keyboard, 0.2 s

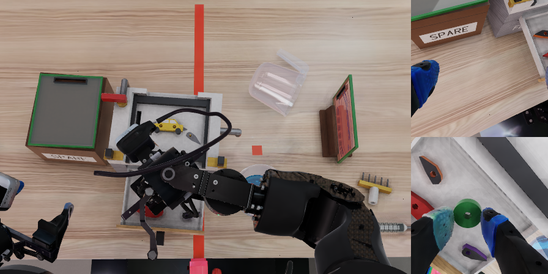R -73 785 158, -14 98 16, 75 0 66, 22. L -246 713 123, 38 66 65, 91 -13 -40, 85. Camera 896, 0 96 29, 100 0 0

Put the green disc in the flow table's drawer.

R> f2 w1 x10
